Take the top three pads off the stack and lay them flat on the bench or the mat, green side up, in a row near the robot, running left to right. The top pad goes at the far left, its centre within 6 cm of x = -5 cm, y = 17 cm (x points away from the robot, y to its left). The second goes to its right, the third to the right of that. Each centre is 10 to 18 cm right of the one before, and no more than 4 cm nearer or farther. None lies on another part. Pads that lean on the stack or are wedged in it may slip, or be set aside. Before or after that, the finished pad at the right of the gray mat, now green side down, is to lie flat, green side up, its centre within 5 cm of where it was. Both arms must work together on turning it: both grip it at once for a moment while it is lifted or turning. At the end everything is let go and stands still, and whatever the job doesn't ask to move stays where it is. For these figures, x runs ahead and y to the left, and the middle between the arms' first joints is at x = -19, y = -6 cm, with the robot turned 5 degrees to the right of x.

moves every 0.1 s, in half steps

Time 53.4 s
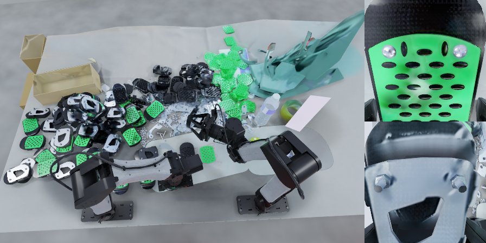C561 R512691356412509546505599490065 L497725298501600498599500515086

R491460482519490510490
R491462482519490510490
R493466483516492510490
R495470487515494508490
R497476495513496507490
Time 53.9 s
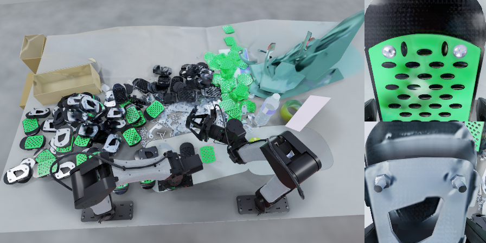C561 R511688354410504543502600495065 L497725298501600498599500515086

R499480498509498504490
R500488500505500502490
hold
hold
hold
L500464500
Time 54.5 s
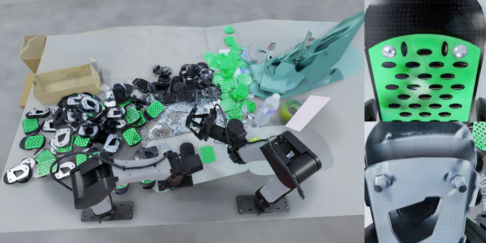C561 R510686353409501542501600498065 L497725298500600498599500515086

L500428500
L503404505502500483500
L506390512506500463500
L499398528506500452500
L495416543506502450500
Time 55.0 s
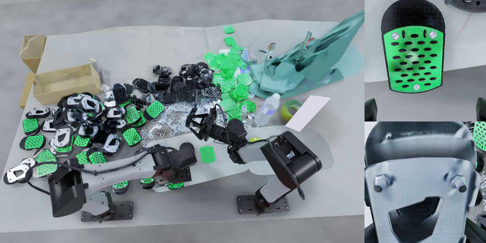C561 R510686353409501542501600499065 L497708300517598501597483517086

L497444560506504450500
L508458568507508449500
L515464578509510444500
L522460581513512439500
L526456585516512435500
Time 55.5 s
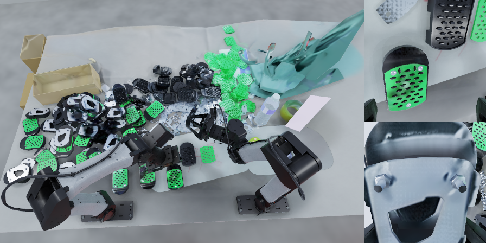C561 R510686353409502542501600498065 L493704315543590504588457520086

L530452584517514433500
L532446587520514431500
L532444587520516431500
L530444588520516431505
L530448588520516431505
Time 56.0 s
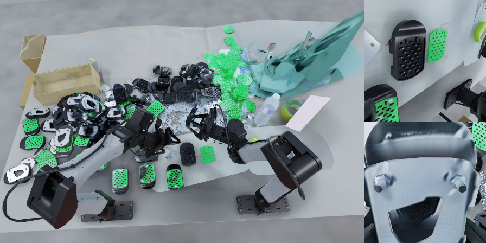C561 R510686353409502542501600498065 L493699331572569508567428518089

L526448585521514433500
L525444586523512432500
L521438588525512431500
L517436586525512431500
L516440561523510445500
